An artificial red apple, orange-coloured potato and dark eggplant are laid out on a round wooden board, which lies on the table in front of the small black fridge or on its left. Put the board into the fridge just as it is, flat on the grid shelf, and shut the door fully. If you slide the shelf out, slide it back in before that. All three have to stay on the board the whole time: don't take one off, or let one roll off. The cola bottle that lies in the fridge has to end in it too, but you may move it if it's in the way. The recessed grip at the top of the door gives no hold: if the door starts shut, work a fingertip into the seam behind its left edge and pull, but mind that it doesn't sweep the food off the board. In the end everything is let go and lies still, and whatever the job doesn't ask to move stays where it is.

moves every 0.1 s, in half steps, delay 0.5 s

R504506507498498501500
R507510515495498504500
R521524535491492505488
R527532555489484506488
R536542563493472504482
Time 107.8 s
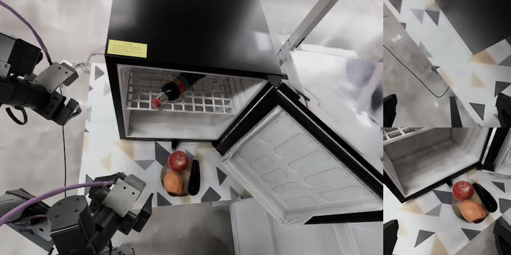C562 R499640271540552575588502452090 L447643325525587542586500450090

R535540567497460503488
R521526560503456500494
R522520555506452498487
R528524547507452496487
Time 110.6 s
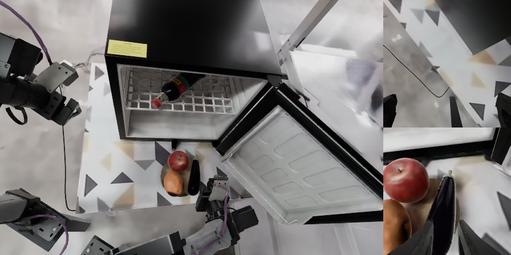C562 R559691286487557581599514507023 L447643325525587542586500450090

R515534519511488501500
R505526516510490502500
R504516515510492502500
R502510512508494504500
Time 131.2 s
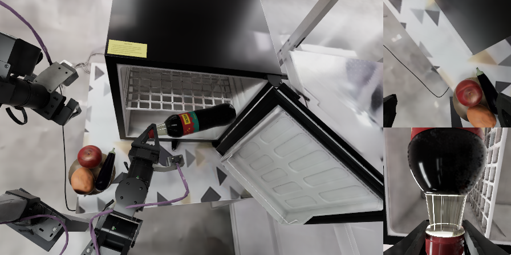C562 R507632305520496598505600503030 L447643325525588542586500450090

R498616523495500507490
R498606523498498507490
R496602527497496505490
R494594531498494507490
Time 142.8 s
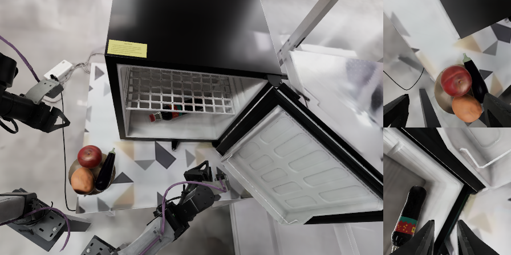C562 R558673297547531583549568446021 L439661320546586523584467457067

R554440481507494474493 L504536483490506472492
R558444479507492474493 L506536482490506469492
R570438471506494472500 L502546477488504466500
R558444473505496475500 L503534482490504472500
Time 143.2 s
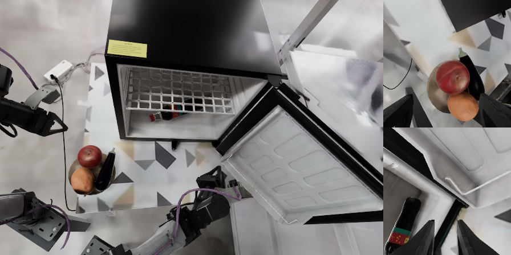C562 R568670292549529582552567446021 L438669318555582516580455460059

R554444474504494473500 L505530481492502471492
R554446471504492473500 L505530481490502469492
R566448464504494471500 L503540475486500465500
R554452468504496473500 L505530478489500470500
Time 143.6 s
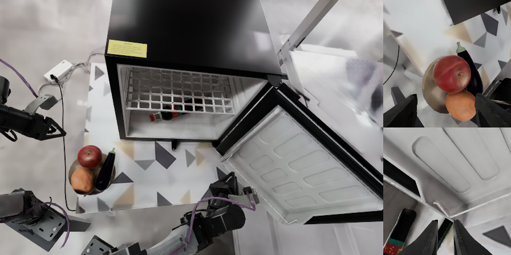C562 R580666286551523582555564447014 L436678315565576509573442464052

R551454468501494473495 L507526476492500471493
R553454464501492473495 L506526479490498469493
R564452455502494470500 L504536473485496466500
R551460461500496474500 L505526478489496470500
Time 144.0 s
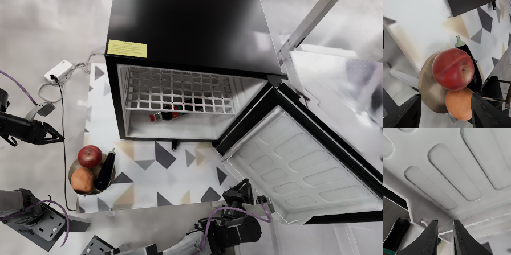C562 R588663281553519583559562448014 L434684313571570505567433468044

R548464461500494474500 L507522476490496469500
R551464461498494473500 L505522478490496469500
R562466452497494471500 L506530472484494464500
R548470458497496474500 L507520476487496472500
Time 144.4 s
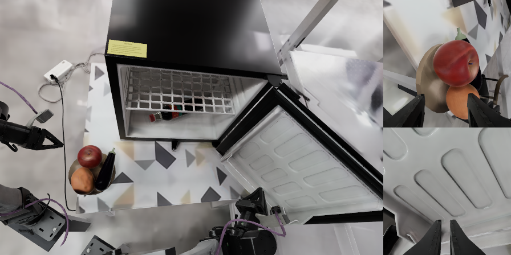C562 R598660274554515583563558449008 L433691310579562501560424474038

R547474456496496473500 L507518476489496470495
R550476457494494471500 L505520475489496470495
R561480448493494469500 L503530469484494464500
R547482456495496475500 L507518474486494470500
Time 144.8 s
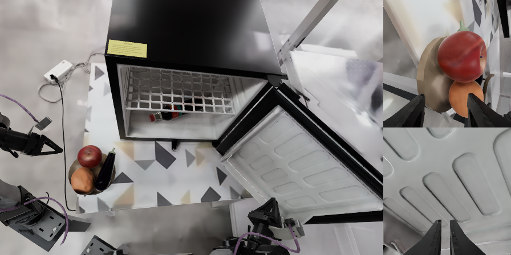C562 R607659267555511583567554449008 L432698307585552498551416481038

R546486455493496475493 L507516474490496472500
R548488458491496474493 L506516472490496472500
R561492448490496469500 L505524468485496469500
R545496458491498476500 L504516473487496475500
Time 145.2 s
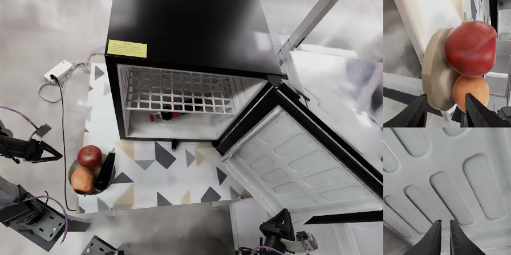C562 R616659259555508583571547448008 L431705303591542496541410488034

R550504459488500473500 L504506479492498481500
R556508467486498470500 L504498483493500482500
R569510467483498467500 L504498483490500482500
R549510475487500475500 L504494483490500482500
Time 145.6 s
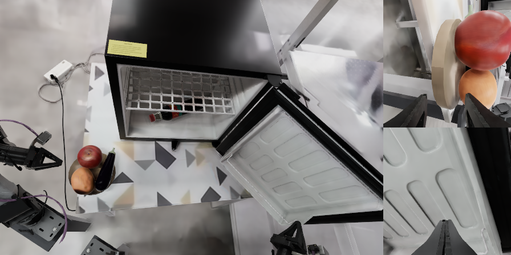C562 R624659251556505583575540447000 L431711300595531496530405494034

R543512483487502477500 L506486485491500486500
R539510494485502479500 L505480488493500488500
R545508502485502479500 L507480489493500488500
R541514500488502482500 L507478489491500489500
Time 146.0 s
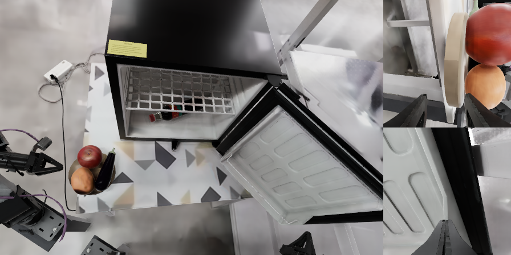C562 R633662244557503582578530445000 L431716298597524497524403497034

R536518499489504486500 L507478489491500489500
R530514502491504489500 L505478491491500489500
R525510505492504491500 L506480492491500489500
R523504509494504492500 L505482493491500492500
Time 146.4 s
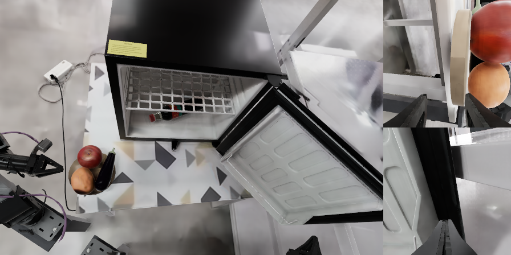C562 R641665242557502582580518443000 L431717297597523497522403497034

R523504512494504492500 L505486496493500495500
R523508515494502492500 L502492499
R523510515494502492500
R517508512495502497500
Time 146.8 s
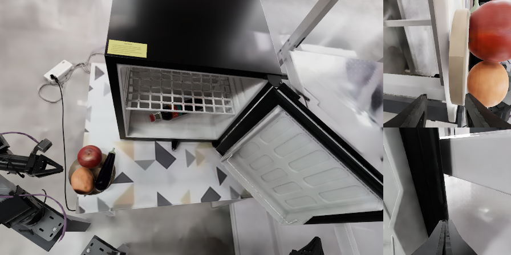C562 R645668241558502582581510442000 L431716297598521497521402497034

R514504507
R509500505
R509496505
R509498505
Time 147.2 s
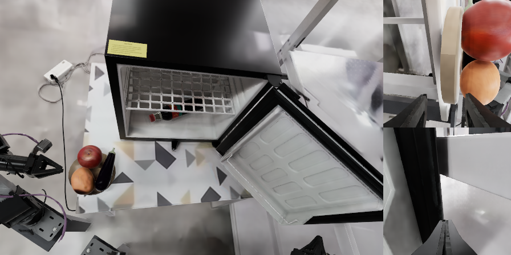C562 R647669242558502581581505442000 L432715296598518496518402500034

R508498504
R507498505
R504502505
R503504503
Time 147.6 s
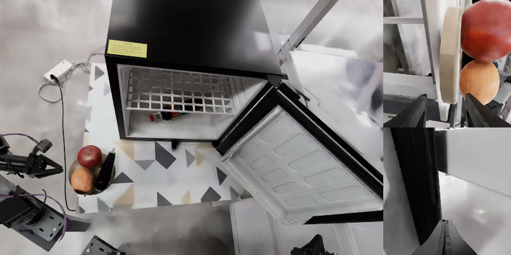C562 R648670243558503581581505442000 L432715296598518496518402500034

hold
hold
hold
R499496498
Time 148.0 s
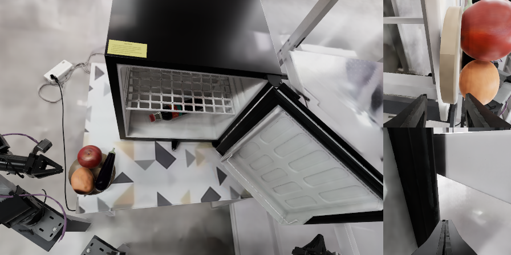C562 R649669243559503581581503441000 L432715296598518496518402500034

R499496498
R499496498
hold
hold
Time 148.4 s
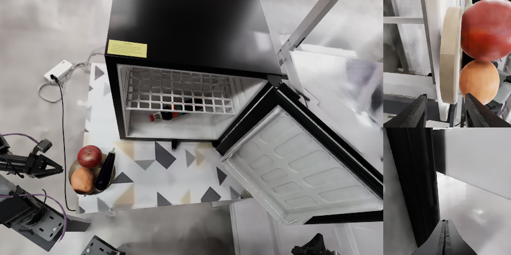C562 R649670243559503581581504441000 L432714296598518496518402501034

L506504501
L513504500
L527506498
L537506498
L541506500
L538508505
L526508510504494499500
L517506512504494499500
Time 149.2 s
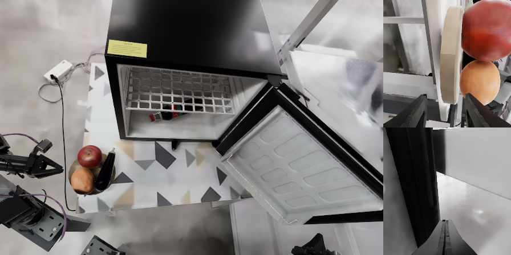C562 R649670243559503581581504441000 L432715296598518496518402501034

L509506511503494500466
L506504508502494499466
L505502506502496499480
L504502505502496499480
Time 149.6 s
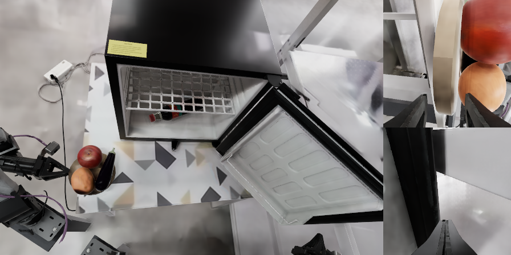C562 R649670243559503581581504441000 L438715294598518494518402501034

L504502505500496500480
L507492505497494497490
L507480505492494494490
L508464506490492490490
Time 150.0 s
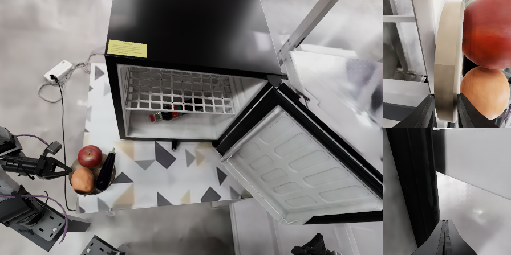C562 R649670243559503581581504441000 L440715295598518495518402500020

L509448508486490489490
L519436513486488489490
L528428516483484488490
L542422517481484487490
L553420521481482487490
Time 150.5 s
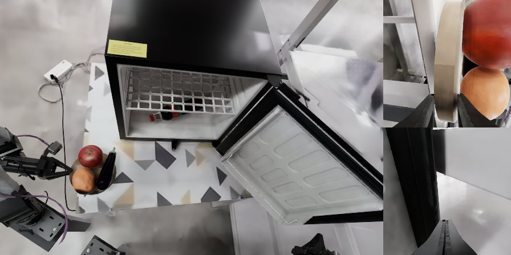C562 R649670243559503581581504441000 L440715295598518496518402500020

L559422522481484487490
L562426522483484486490
L557432523484486487490
L553436524486486486490
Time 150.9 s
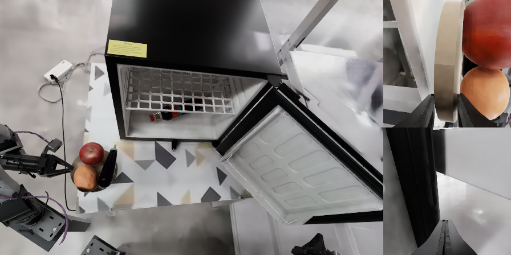C562 R649670243559503581581504441000 L443710297598520498520402497020

L547438526489488486490
L543440530490488485490
L538440528490488485490
L537438529492490484490
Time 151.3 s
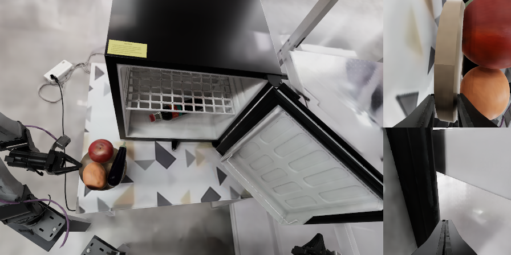C562 R649670243559503581581504441000 L451702296598519496519402499020

L534436529493490482490
L533436530493490482490
L528434531495490481490
L528430531498490478490
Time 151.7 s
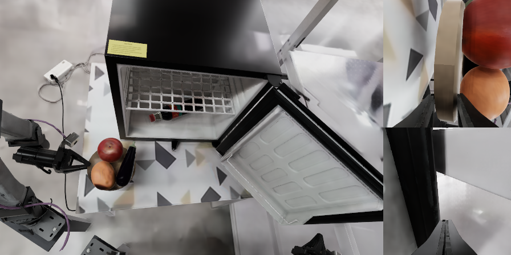C562 R649670243559503581581504441000 L459696297598519493519402499020

L528428528495492475490
L529426526497494474490
L527422524498496473490
L526420523501498473490
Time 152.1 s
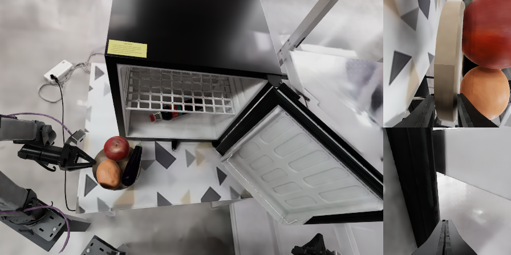C562 R649670243559503581581504441000 L464690297597521489521402499020

L528416521503500472490
L528412521506500472490
L529408523507502471490
L528404521510502471490
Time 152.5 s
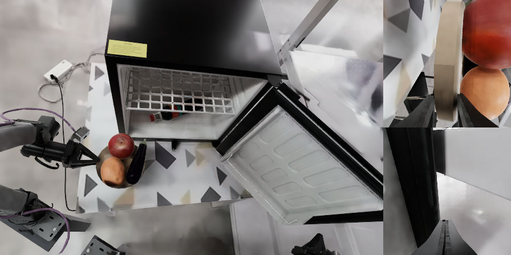C562 R649670243559503581581504441000 L467686298597522488522402500020

L527406517507506471490
L527406514508506472490
L529406513510508474490
L530402514514508476490
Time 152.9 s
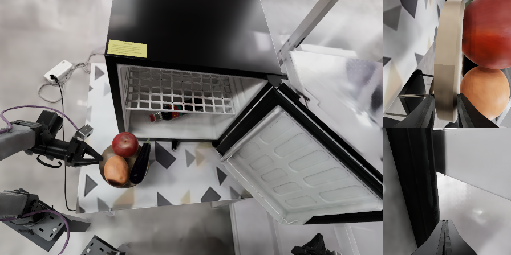C562 R649670243559503581581504441000 L470681298597523487523403502020

L529404513515508477490
L527408514515508480490
L524412514519506482490
L523416515520506484490
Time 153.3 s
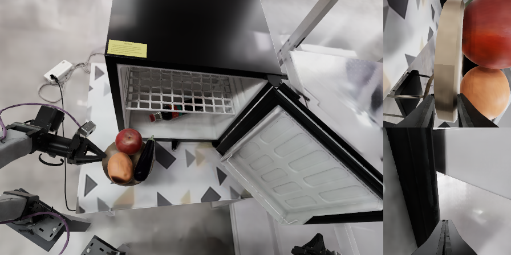C562 R649670243559503581581504441000 L473675298597522487523403504020

L520424515523504484490
L517432514524506483490
L513438515526506484490
L509444514526506484490
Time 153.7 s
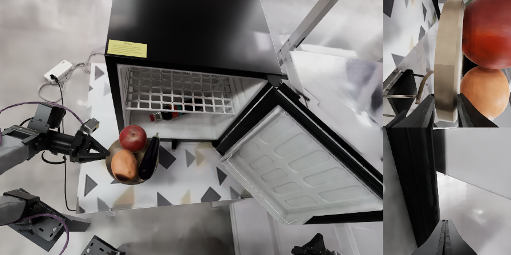C562 R649670243559503581581504441000 L477668298597520486521403507020

L509446514527506483490
L509444514527508483490
L507444512529508482490
L508448509527508483490
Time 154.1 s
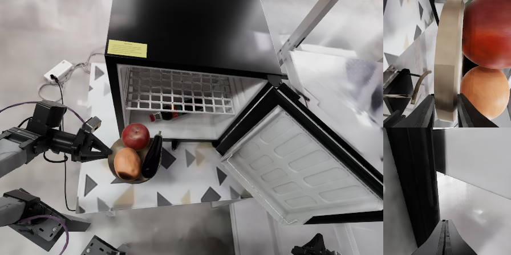C562 R649670243559503581581504441000 L478666298597520486521403509020

L507458505524508485490
L504470502518508488490
L503480500511506491490
L501492502506504495490
